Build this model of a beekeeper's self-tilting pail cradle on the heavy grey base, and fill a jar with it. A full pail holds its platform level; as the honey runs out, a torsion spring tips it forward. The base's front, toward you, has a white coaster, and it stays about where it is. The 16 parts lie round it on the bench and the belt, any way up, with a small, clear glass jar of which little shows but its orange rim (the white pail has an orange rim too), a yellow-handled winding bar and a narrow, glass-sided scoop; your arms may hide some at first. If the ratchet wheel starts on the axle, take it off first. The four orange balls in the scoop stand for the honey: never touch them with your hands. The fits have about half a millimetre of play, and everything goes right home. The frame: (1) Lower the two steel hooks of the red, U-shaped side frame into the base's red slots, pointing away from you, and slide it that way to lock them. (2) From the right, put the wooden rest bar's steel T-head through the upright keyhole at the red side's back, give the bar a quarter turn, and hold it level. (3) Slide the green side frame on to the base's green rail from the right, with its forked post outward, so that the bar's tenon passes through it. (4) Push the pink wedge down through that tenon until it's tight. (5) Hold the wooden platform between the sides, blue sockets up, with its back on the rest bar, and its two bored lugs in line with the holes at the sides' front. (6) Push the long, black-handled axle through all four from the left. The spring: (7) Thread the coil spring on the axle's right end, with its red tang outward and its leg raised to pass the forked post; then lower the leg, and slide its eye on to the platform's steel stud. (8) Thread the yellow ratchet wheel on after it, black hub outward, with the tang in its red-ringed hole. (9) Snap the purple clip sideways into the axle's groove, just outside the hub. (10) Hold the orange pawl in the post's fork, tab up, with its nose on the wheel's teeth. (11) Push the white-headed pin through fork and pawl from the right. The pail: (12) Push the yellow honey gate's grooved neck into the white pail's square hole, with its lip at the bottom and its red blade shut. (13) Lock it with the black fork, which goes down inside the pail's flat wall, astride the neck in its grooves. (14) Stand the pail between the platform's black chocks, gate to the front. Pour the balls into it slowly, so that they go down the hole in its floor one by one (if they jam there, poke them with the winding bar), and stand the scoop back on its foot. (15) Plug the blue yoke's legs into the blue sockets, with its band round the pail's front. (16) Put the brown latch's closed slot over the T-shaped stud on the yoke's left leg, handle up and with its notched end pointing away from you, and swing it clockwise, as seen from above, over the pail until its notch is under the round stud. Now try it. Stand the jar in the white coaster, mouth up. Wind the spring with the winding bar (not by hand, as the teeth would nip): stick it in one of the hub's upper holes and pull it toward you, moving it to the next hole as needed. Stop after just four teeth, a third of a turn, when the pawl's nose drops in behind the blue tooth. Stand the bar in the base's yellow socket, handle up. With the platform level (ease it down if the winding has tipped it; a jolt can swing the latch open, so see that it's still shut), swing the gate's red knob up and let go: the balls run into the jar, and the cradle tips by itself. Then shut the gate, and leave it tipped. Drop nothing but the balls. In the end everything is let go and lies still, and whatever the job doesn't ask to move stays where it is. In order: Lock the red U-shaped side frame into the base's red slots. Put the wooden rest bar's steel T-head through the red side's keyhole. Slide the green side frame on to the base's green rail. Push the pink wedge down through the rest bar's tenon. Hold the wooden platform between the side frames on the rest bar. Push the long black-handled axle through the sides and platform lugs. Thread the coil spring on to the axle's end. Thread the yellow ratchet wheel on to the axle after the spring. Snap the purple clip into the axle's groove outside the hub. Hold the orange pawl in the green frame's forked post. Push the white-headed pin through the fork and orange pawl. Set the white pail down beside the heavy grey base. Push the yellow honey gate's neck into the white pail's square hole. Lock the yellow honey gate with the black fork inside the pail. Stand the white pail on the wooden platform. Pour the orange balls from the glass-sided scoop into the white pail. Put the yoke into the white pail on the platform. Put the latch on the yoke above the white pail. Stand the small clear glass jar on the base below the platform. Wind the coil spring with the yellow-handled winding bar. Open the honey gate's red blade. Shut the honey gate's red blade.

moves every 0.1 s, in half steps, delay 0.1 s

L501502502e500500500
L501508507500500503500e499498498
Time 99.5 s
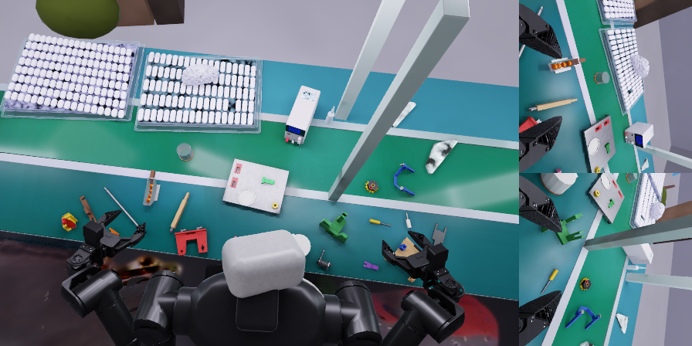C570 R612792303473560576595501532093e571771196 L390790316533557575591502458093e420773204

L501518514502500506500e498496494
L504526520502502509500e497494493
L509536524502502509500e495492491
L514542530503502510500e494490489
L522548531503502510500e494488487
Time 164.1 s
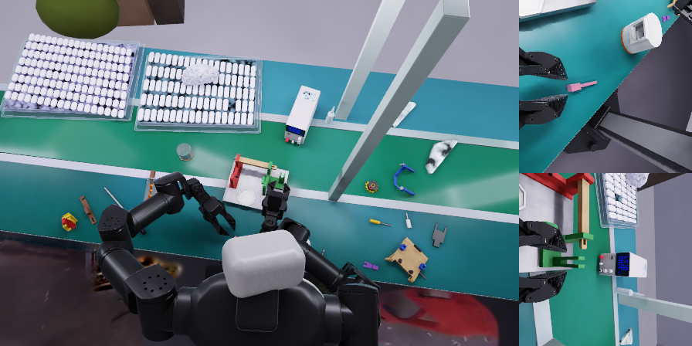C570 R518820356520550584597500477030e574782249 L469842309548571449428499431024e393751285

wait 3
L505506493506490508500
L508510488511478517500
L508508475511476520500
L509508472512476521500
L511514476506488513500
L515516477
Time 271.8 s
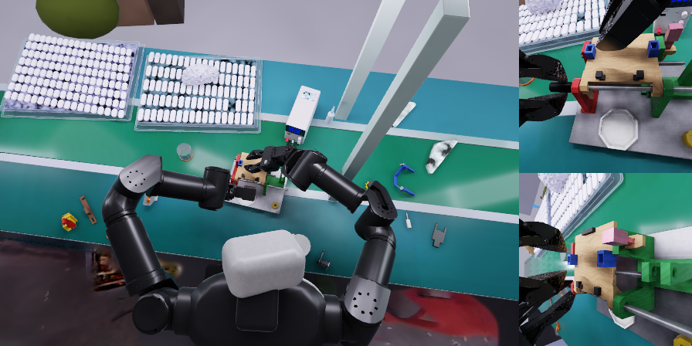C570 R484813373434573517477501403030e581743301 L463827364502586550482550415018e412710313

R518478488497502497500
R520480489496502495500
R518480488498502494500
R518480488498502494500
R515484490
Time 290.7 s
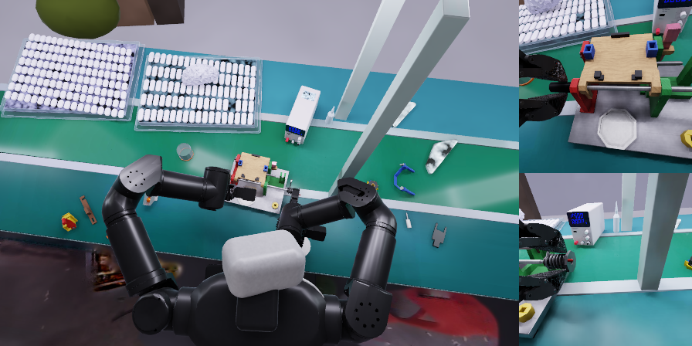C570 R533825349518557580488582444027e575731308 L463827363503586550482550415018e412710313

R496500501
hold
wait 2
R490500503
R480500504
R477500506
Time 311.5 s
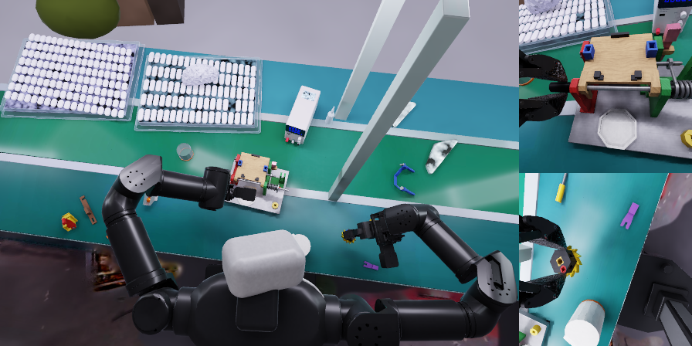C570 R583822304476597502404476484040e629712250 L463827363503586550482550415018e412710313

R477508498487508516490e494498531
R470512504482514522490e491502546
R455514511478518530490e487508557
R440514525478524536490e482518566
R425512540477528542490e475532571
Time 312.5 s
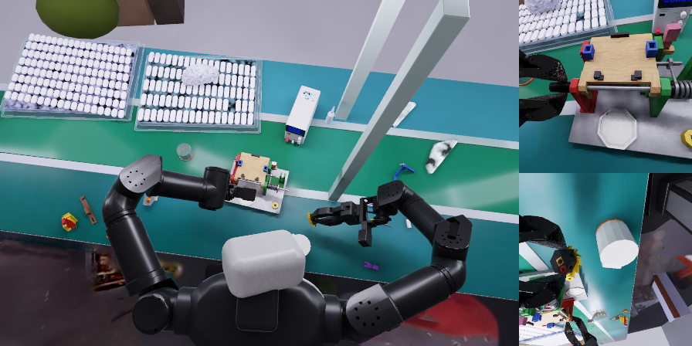C570 R547823323418558501446423533040e618726275 L463827363503586550482550415018e412710313

R431510589492546550490e446592526
R450512581494544546490e448588512
R469514569496542539490e450580502
R483516552495538532490e459564494
R496516537498528523490e468548492
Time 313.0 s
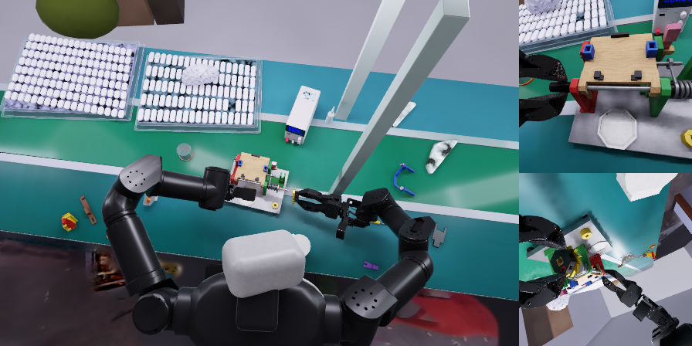C570 R533824345409518537502413548040e605747280 L463827363503586550482550415018e412710313

R501512520500516513490e481530495
R500504510499508506490e492512496
hold
hold
hold
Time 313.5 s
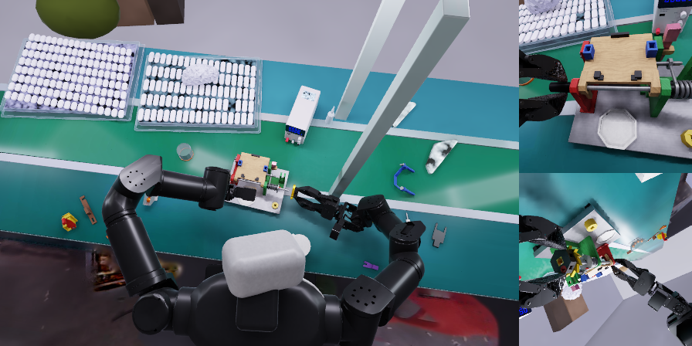C570 R533825348411514544511413548040e602752279 L463827363503586550482550415018e412710313

hold
R498496501
R495496504497498500490
R497498503
R497498505
R493500501
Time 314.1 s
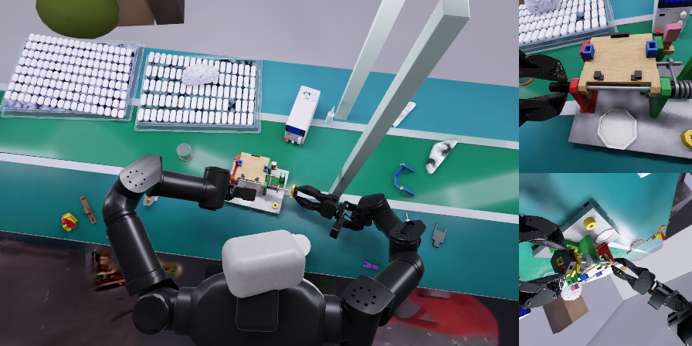C570 R532825348411514543510414550040e602752279 L463827363503586550482550415018e412710313

R491500502
R491500502
R494500502
hold
hold
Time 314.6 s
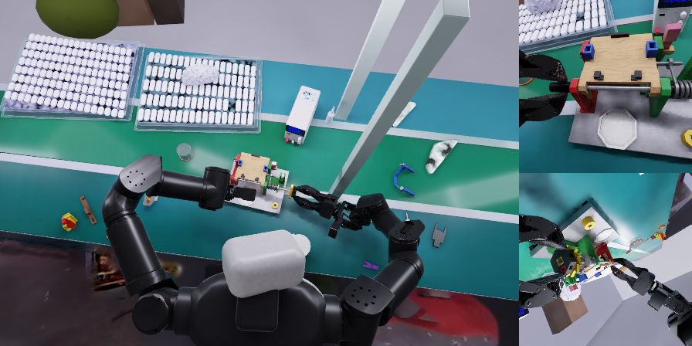C570 R531825348411514543510414550040e602752279 L463827363503586550482550415018e412710313

hold
R496500501
R493500501
R492498499
R493498501
R493498501
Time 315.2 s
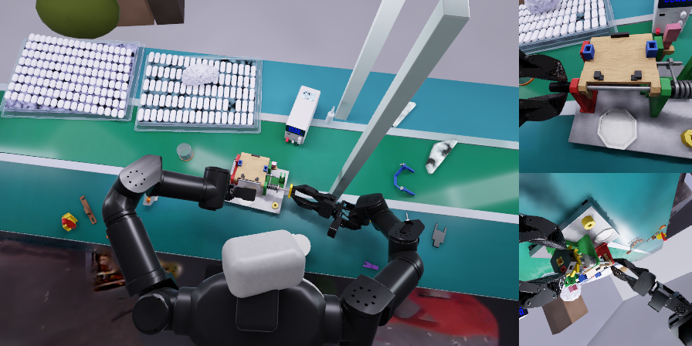C570 R530825349411514543510414550040e601752280 L463827363503586550482550415018e412710313

R490498500
R490498500
R488498502
R490498500
R490498500
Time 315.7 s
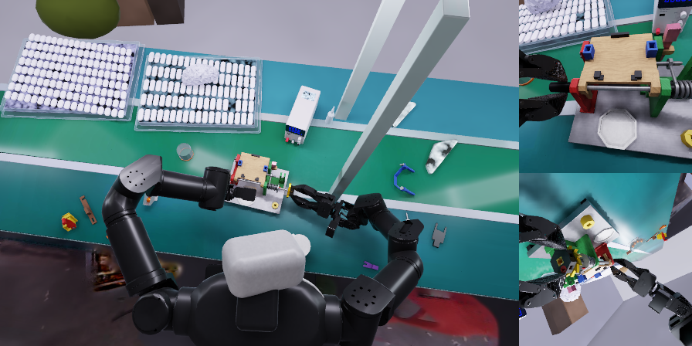C570 R528825349411514543510414550040e601752280 L463827363503586550482550415018e412710313

R490498500
R491498502
R493498501
hold
hold
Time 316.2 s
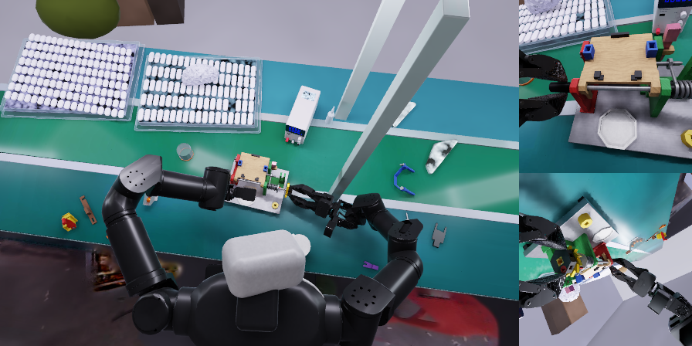C570 R527825349411514543510414550040e601752280 L463827363503586550482550415018e412710313

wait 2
R496500501
R494500502
R490500503
R488500502
R488500502
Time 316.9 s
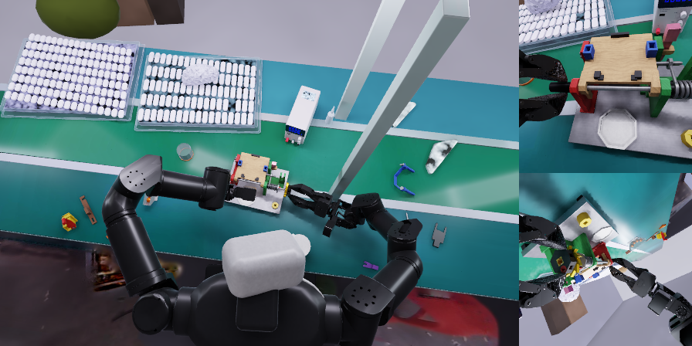C570 R526825350411514543510414550040e601752280 L463827363503586550482550415018e412710313

R490500503
R491500502
R493500501
R493500501
R491500502
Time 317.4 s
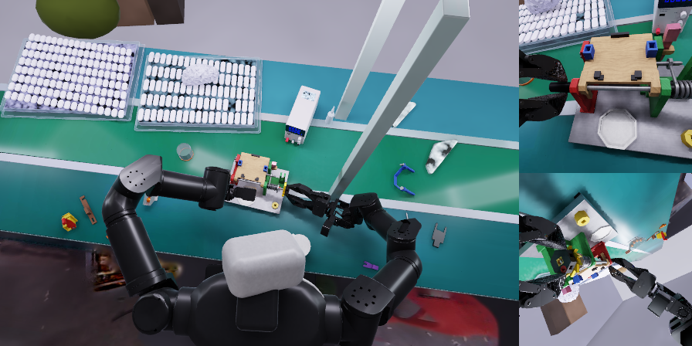C570 R524825350411514543510414550040e600753280 L463827363503586550482550415018e412710313

R490500503
R488500502
R490500503
R491500502
R493500501
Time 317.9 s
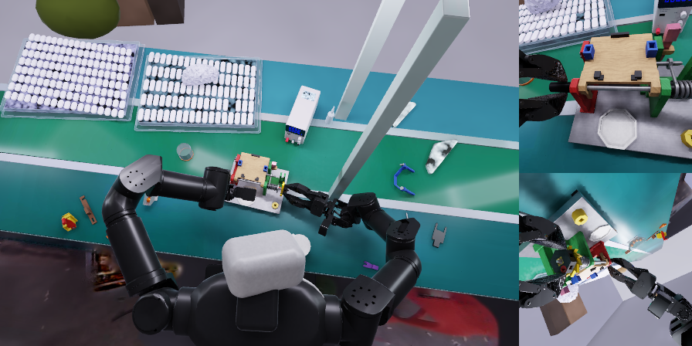C570 R522825350411514543510414550040e600753280 L463827363503586550482550415018e412710313

hold
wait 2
R496500501
R493500501
R493500501
R493500501
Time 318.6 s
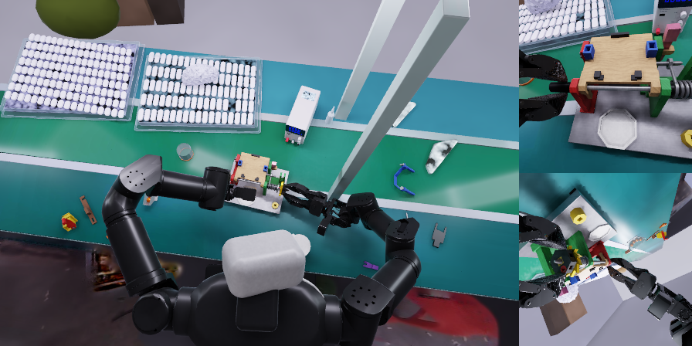C570 R521825351411514543510414550040e600753280 L463827363503586550482550415018e412710313

R491500502
R491500502
R491500502
R491500502
R493500501
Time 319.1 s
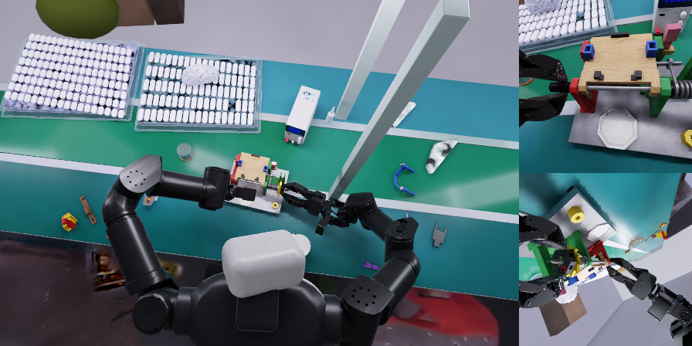C570 R519825351411514543510414550040e599753281 L463827363503586550482550415018e412710313

R496500501
R496500501
R496500501
R496500501
R496500501
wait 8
R496500501500500500514
R496500501500500500509
R496500501502500499508
hold
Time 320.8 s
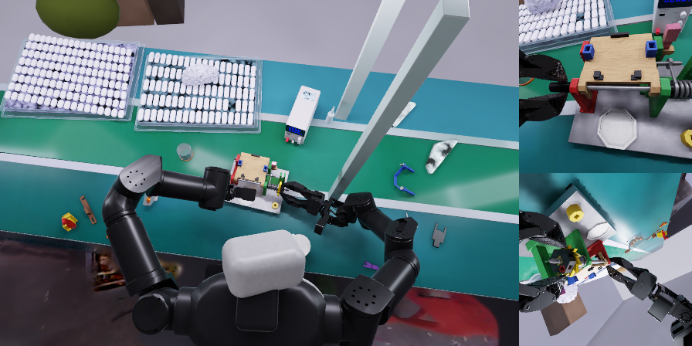C570 R518825351411514543510414549047e599753281 L463827363503586550482550415018e412710313

R503500497
R506502498
R504502499
R510502497
R515500496
R516500495
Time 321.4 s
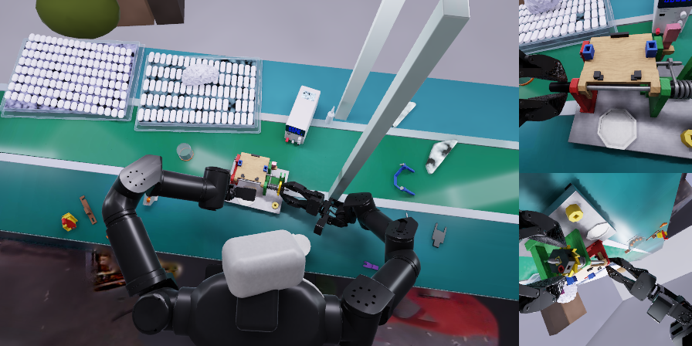C570 R519825351411514543510413549048e600753281 L463827363503586550482550415018e412710313

R512500493
R512500493
R512500493
R512500493
R512500493
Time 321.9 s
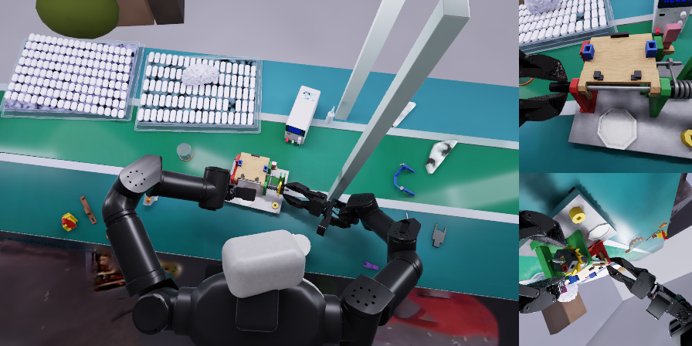C570 R521824350411514543510413549048e601752280 L463827363503586550482550415018e412710313

R512500493
R511502494
R509502492
R511502491
R514502491
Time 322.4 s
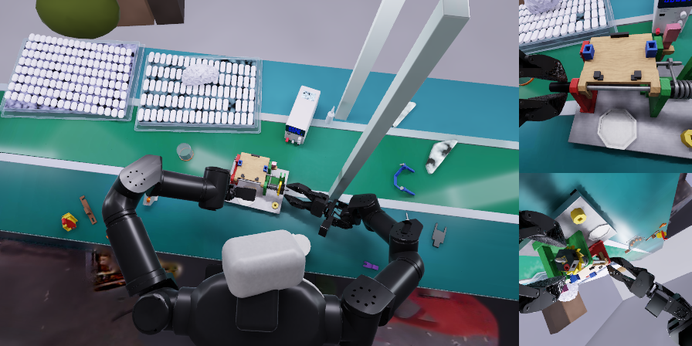C570 R523824350411514543510413549048e602752279 L463827363503586550482550415018e412710313

R512502493
R511502491
R509504492
R506504495
R505504496
